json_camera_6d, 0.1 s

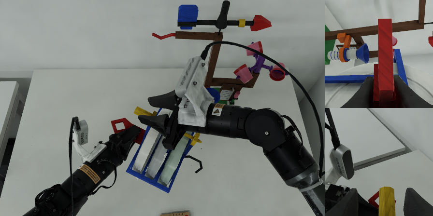R -23 7 579, -87 -11 47, 38 -76 53, 38. L -69 61 692, 60 -59 53, 22 -52 -83, 14. Camera 912, 0 -50 -87
{"right": {"position": [-0.023, 0.007, 0.579], "rotation": [-0.299, -0.646, -0.703, 0.383, -0.756, 0.531], "gripper": 0.038}, "left": {"position": [-0.069, 0.061, 0.692], "rotation": [-0.768, -0.614, 0.184, 0.217, -0.519, -0.826], "gripper": 0.014}}

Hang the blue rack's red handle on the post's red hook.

{"right": {"position": [-0.005, 0.012, 0.576], "rotation": [-0.318, -0.648, -0.692, 0.381, -0.756, 0.532], "gripper": 0.039}, "left": {"position": [-0.071, 0.054, 0.679], "rotation": [-0.774, -0.599, 0.206, 0.171, -0.511, -0.842], "gripper": 0.000}}
